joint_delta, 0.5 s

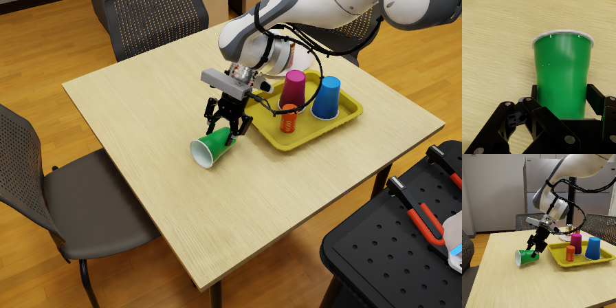R joints 5 50 7 -93 44 129 51, 620 248 51, -16 61 -78, 97 24 -1, 66. Camera 2 669 836, 53 -40 -75, -61 -79 -1

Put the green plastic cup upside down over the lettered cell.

R503527499532495497502501
